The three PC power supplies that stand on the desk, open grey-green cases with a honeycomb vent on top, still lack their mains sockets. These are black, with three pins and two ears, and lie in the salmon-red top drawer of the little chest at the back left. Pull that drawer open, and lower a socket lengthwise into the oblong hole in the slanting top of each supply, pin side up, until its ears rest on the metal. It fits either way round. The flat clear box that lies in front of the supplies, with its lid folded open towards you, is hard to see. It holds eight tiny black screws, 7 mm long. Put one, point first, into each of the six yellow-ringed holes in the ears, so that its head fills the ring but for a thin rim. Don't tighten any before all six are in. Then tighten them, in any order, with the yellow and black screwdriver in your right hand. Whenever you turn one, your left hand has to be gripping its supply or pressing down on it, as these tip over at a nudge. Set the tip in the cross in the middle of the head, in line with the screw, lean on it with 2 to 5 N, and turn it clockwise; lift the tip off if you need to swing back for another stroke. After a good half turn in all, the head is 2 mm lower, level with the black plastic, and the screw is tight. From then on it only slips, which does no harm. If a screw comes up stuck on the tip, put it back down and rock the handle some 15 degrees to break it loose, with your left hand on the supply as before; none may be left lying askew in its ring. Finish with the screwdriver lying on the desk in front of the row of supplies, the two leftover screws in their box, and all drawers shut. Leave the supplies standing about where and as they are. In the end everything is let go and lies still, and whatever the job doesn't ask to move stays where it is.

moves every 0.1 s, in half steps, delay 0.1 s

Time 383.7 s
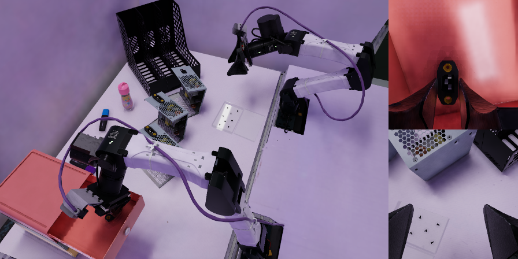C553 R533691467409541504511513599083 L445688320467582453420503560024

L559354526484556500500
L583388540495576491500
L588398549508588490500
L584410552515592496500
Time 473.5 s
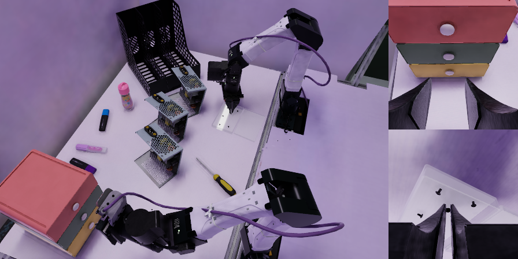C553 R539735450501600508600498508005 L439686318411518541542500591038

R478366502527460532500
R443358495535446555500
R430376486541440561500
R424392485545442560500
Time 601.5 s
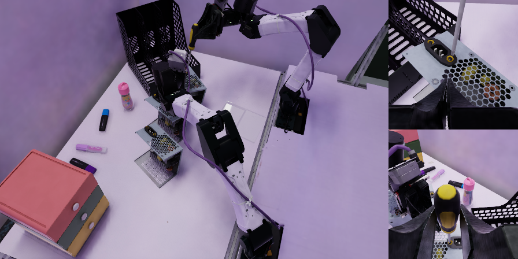C553 R499657472410490457456502590026 L490695462528521594596501471000

L501494498
L502494499
L502494499
L502494499
L502494499
L502494499
L502494499
L502494499
L502494499
L501494498
L502494499
L502494499
L502494499
L502494499
L502494499
R498498501 L501494498
R496498499 L501494498
R496498499 L502494499
L502494499
L502494499
L501494498
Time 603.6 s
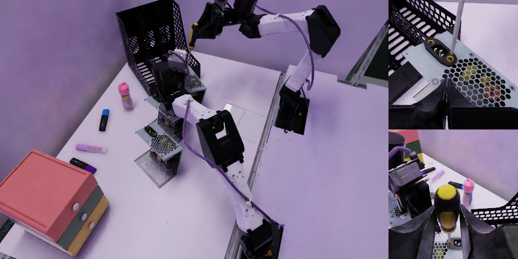C553 R499656471411489456456502590026 L490695462528521594596501471000

L502494499
L502494499
L502494499
L502494499
L502494499
L502494499
L502494499
R501502504 L501494498
R500502508 L502494499
R500502508 L502494499
R500502506 L502494499
R502498506 L502492499
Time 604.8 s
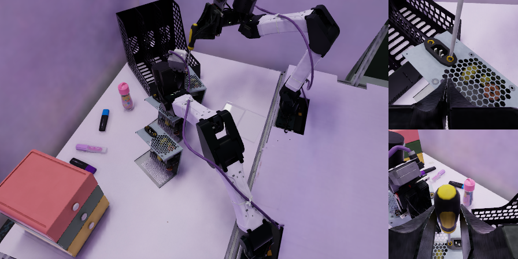C553 R499657471411490456456502590026 L490695462528521594596501471000

R503496505 L502494499
R503496505 L502494499
R503498505 L502494499
R503498505 L502494499
R503498503 L502494499
L502494499
L502494499
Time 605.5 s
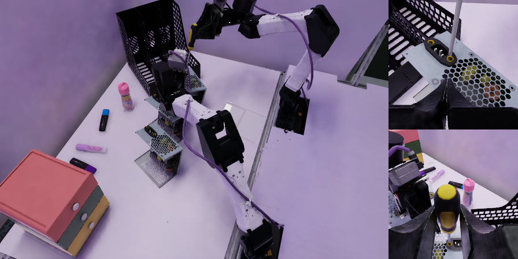C553 R499657472411489456456502590026 L490695462528521594596501471000

L502494499
L502494499
L502494499
L502494499
R501502496 L502494499
R503502495 L502494499
R503502495 L502494499
R503502495 L502494499
R503502495 L502494499
R503502495 L502494499
R503502497 L502494499
R503502497 L501494498
L502494499
R503502497 L502494499
L502494499
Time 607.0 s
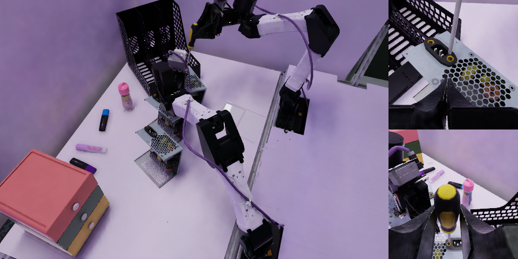C553 R499656472411489456456501590026 L490695462528521594596501471000

R502506499 L502494499
R500508500 L502494499
R499508502 L502492499
R499506502 L502494499
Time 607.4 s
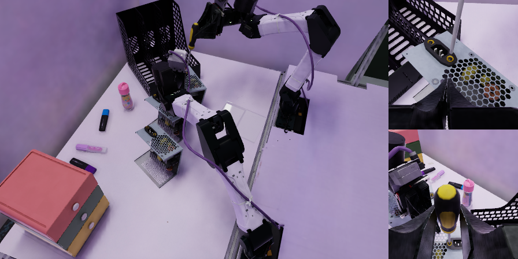C553 R499656471411489456456501590026 L490695462528521594596501471000

R499504502 L502494499
L502494499
L501494498
L502494499
L502494499
L502494499
L501494498
L502494499
L502494499
L502494499
L501494498
R491516505497502495490 L502494499
R484534509494500491490 L502494499
R484560509489504482490 L502494499
R485582504484506473490 L502494499
R490574503485516475490 L502494499
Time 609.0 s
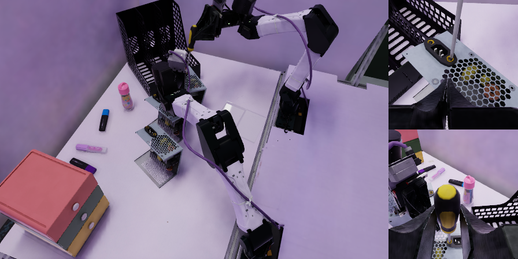C553 R498659472410490457456504590026 L490695462528521594596501471000

R491578505484526473490 L502494499
R491582506485538469490 L502494499
R492584510484546465490 L501494498
R494588510486550462490 L502494499
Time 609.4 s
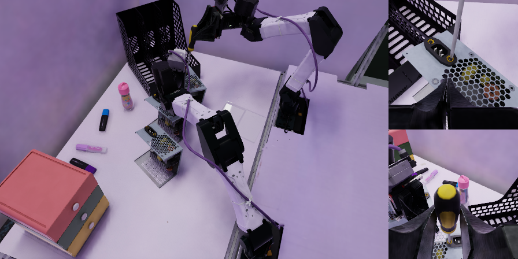C553 R499659473406490468467507594026 L490695462528522593596500471000

R497594511485552460490 L502496499
R499598513485552459490 L502496499
R502602514485554459490 L502498499
R504600514485554459490
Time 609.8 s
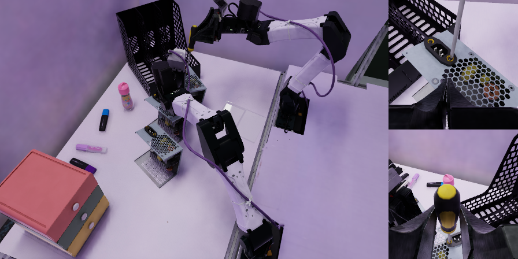C553 R498659473400492494493512599026 L490695461528522593596500471000

R507602512485554459490
R507596512487552458490
R509592512487552460490
R510594514489552459490
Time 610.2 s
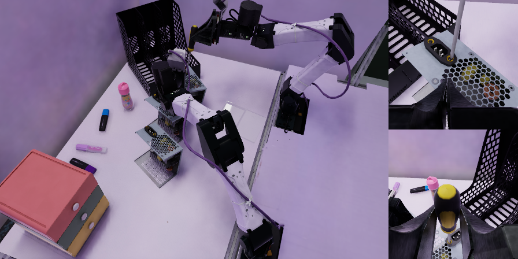C553 R498659473401495515514515598026 L490695461528522593596500471000

R509592512489552459490 L502500499
R510586514491552459490
R509582512492552461490
R511578511493552460490 L502502499
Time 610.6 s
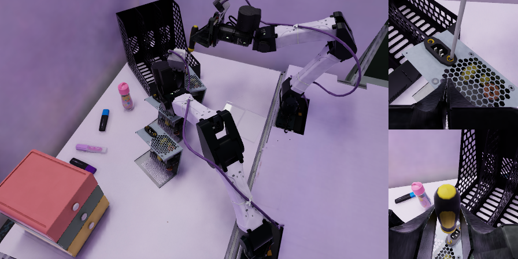C553 R499659474407498538537519591026 L490695461528522593596500471000

R513574509496550462490 L502504499
R512568507496550464490 L502504499
R514564507497548466490 L502504499
R514560505497548468490 L502504499
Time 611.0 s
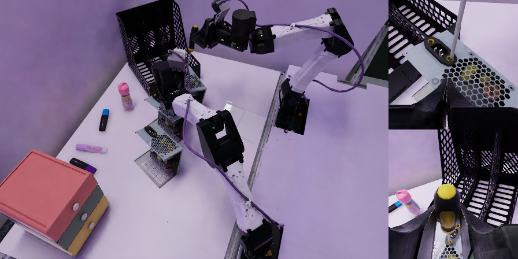C553 R499659474419503558557521579026 L490695461528522593596500471000

R514556505497548468490 L502504499
R513552501497546468490 L502504499
R512548499498544469490 L501504498
R509544495499536471490 L502506499
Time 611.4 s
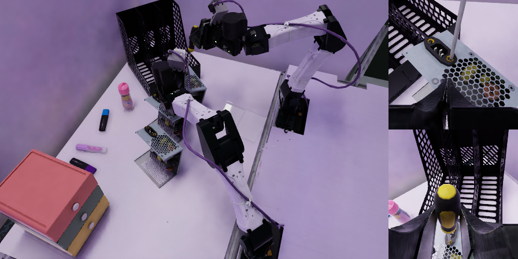C553 R499659474436508576576522561026 L490695461528522593596500471000

R507540494499528473490 L502506499
R507520494500518484490 L501506498
R509500495500510492490 L502506499
R518474499501506502490 L502506499
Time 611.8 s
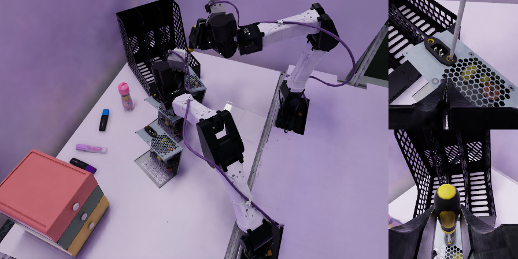C553 R500659474446511583583523551026 L490695461528522593596500471000

R528450503501504510490 L501508498
R540434504500502515490 L501508498
R551416505497502521490 L501508498
R544426503497502521490 L501508498
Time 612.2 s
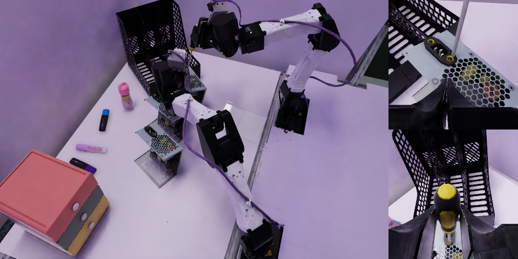C553 R502657475446510584583525550026 L490695461528522593596500471000

R529450500500502515490 L501506498
R512476497500502506490 L501506498
R501488496 L501506498
R500500500500500500490 L501506498
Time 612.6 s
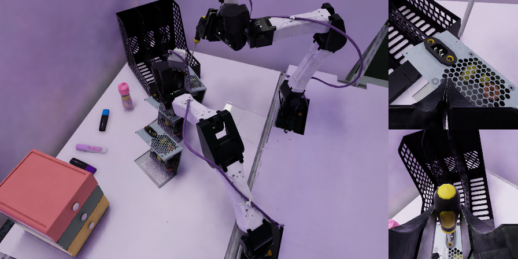C553 R506651476447507584581531549026 L490695461528522593596500471000

L502506499
L501506498
L501506498
L501506498
L501506498
L501506498
L501506498
L501506498
L501506498
L501506498
L501506498
R465488478512470493490 L501506498
R430474457524440483490 L501506498
R429470444533406493490 L502506499
R444464438535386507490 L501506498
R474470441534376518490 L501506498
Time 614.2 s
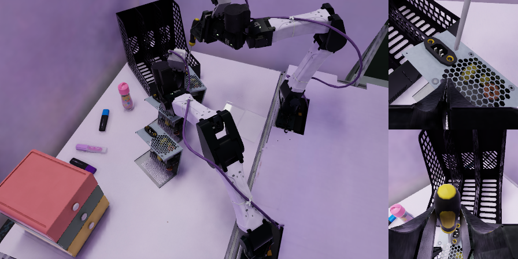C553 R500652472428507570569522569026 L490695461528522593596500471000

R493454434530372527490 L501506498
R499440426530368533490 L501506498
R503446420534366532490 L501506498
R511460425537364529490 L501506498
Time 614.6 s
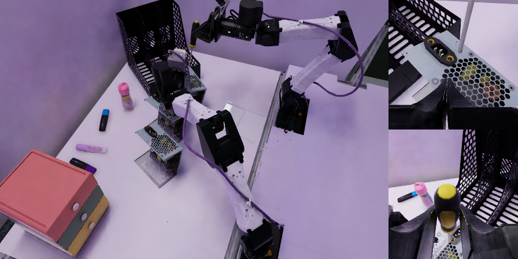C553 R500653472403498524524517596026 L490695461528522593596500471000

R521466430539362531490 L501506498
R518476450538368527490 L501506498
R514494469539376523490 L501506498
R507504486529412517490 L501506498
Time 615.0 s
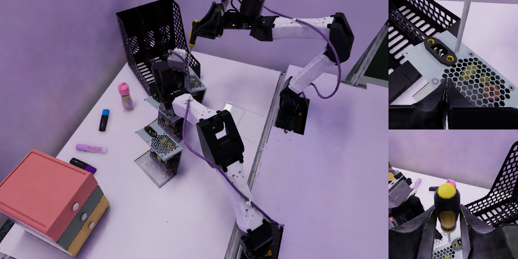C553 R499655472403491477476510597026 L490695461528522593596500471000

R502494493521452515490 L501506498
R509472479517476518490 L502506499
R506474476514486515490 L501506498
R504482482511490511490 L501506498
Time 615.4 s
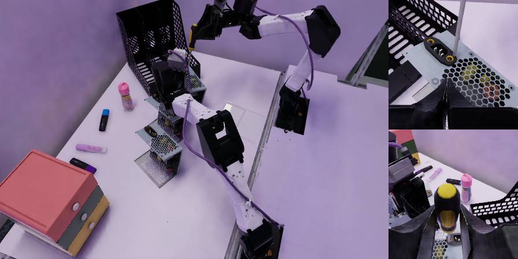C553 R499658473409490460460506591026 L490695461528522593596500471000

R502488485508492508490 L502506499
R501492487506494507490 L501506498
R501494487505494505490 L501506498
R501494489505494505490 L501506498
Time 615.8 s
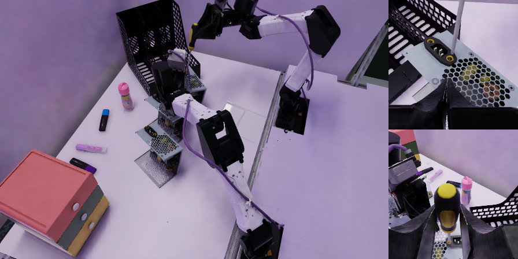C553 R499657473409489459459504591026 L490695461528522593596500471000

R501494489505494505490 L501506498
R501494489505494505490 L501506498
R499496490505494503490 L501506498
R500498492 L502506499
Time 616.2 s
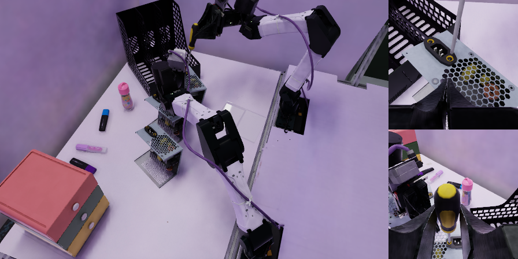C553 R500657472410488458457503590026 L490695461528522593596500471000

L501506498
L501506498
L501506498
R499498502 L501508498
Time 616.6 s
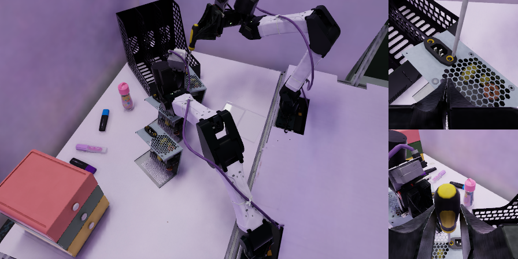C553 R500657471411489456456502590026 L490695461528522593596500471000

R499498502 L501506498
R499496502 L501506498
R499496502 L501506498
R499496502 L501506498
R499496502 L501506498
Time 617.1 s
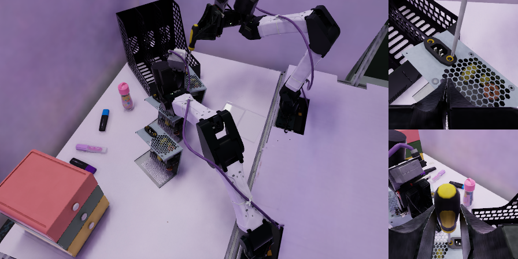C553 R500657471411489456456502590026 L490695461528522593596500471000

R501496502 L501508498
R501496502 L501508498
R501496502 L501506498
R501496502 L501508498
R501496502 L501506498
R501496502 L501506498
R501496502 L501506498
R501496502 L501506498
R501496502 L501506498
L501506498
L501506498
L501506498
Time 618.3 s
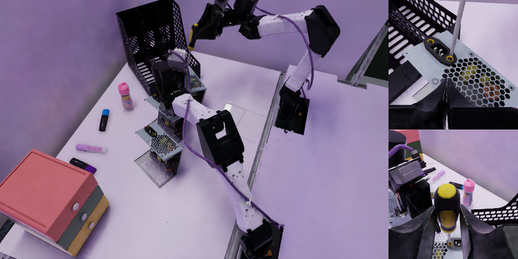C553 R499657471411488456456501590026 L490695461528522593596500471000

L501506498
R493514504497500497490 L501506498
R486530508494500493490 L501506498
R485558504489504482490 L501508498
R488578501483506476490 L501506498
R493574498485516475490 L501506498
R492578500484526473490 L501506498
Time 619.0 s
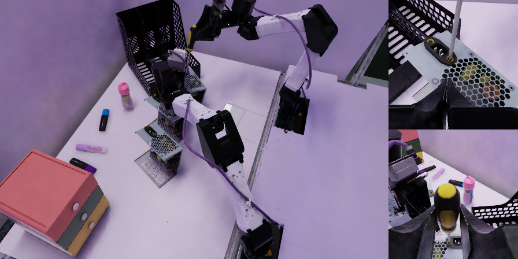C553 R498659472410490457457504590026 L490695461528522593596500471000

R495584503484540471490 L501508498
R498590507483548467490 L501506498
R500594508482554465490 L501506498
R503598510482554463490 L502506499
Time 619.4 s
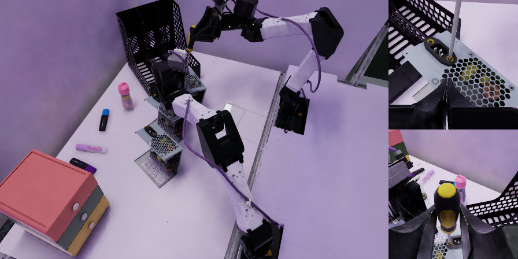C553 R498659472405490472471507595026 L490695461529522593596500471000

R505602511484556463490 L501506498
R507606511483556461490 L501506498
R509608512483556461490 L501506498
R512608513483554461490 L501506498
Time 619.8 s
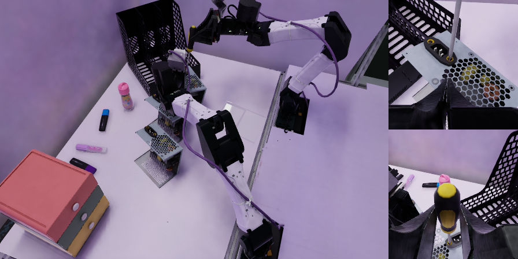C553 R497659472400493499499511599026 L490695461529522593596500471000

R512604513484554463490 L501506498
R514602513484554463490 L501504498
R514604513484554463490 L501506498
R514604513486554462490 L501506498
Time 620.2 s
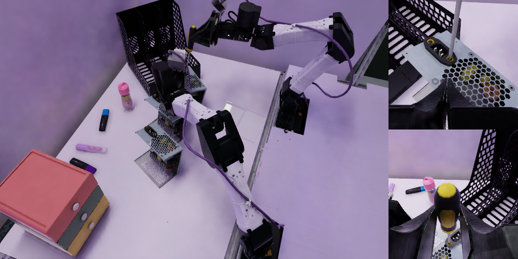C553 R498659473402496520519514597026 L490695461529522593596500471000

R514600513486554462490 L501506498
R515596510488554464490 L501506498
R515592510488554464490 L501506498
R517588508491552465490 L501506498
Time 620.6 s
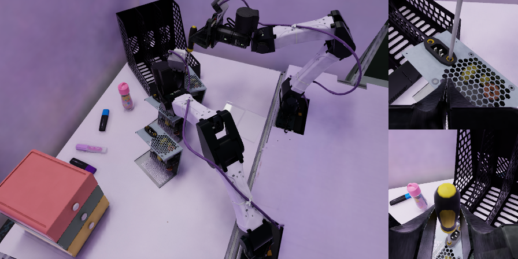C553 R498659473409499542542517589026 L490695461529522593596500471000

R517584508491552467490 L501506498
R518580506494550469490 L501506498
R518574504494550471490 L501506498
R517570502494548471490 L501506498
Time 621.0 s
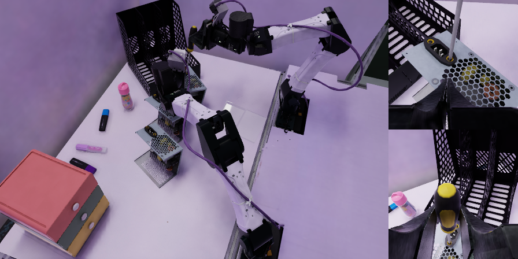C553 R498659474424503564564519575026 L490695461529522593596500471000

R516566500495548472490 L501506498
R516562498495546474490 L501506498
R513558494496538476490 L501506498
R509554494496530478490 L501506498
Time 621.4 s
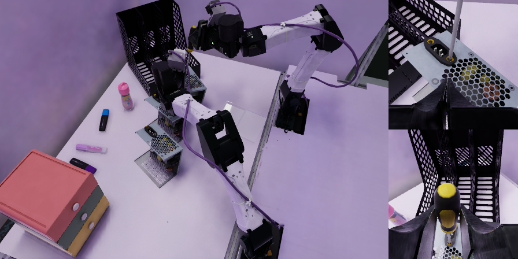C553 R498659474440508579579520558026 L490695461529522593596500471000

R511534495496518486490 L501504498
R511516495497510495490 L501504498
R522490498495506505490 L501504498
R531466500495504514490 L501504498
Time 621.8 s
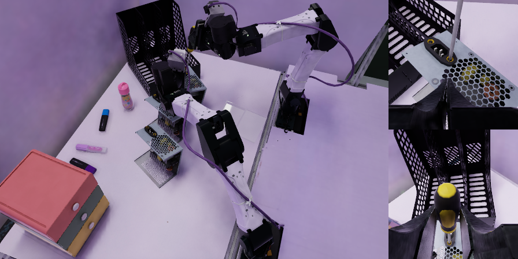C553 R499660474446510584583521551026 L490695461529522593596500471000

R542450501495504520490 L501504498
R552434502495502526490 L501504498
R544446503496502522490 L501504498
R529472500498502515490 L501504498
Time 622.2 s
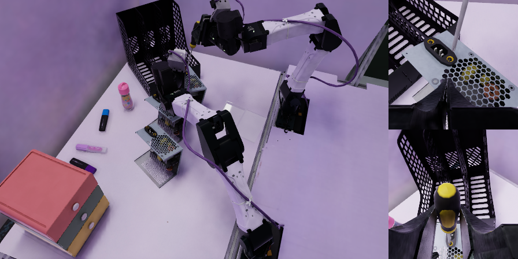C553 R504652475445507584581529551026 L490695461529522593596500471000

R514500496500502506490 L501504498
R503516495 L501504498
R500500500 L501504498
R500500500500500500490 L501504498
